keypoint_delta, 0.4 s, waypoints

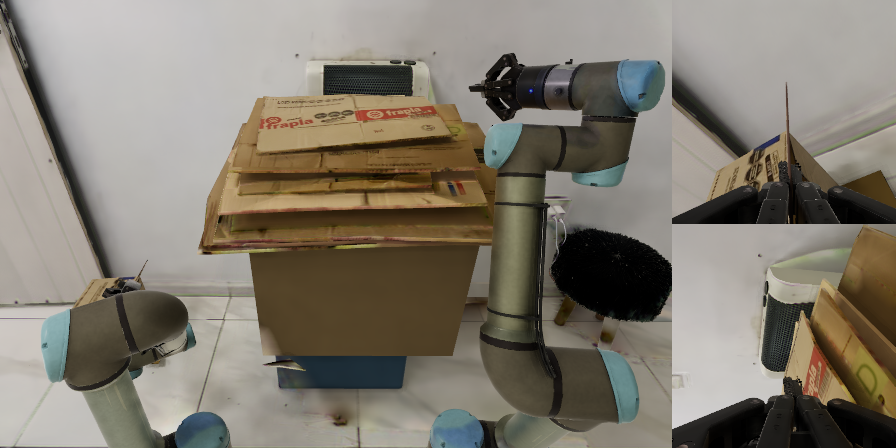R 296 266 895, -55 26 80, 14 97 -21, 1. L -650 951 999, -28 41 87, 84 55 1, 4. Camera 1213, 0 56 83, 100 -1 0

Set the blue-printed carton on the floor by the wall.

R500500500501504499499496501 L510510500522514501477485500
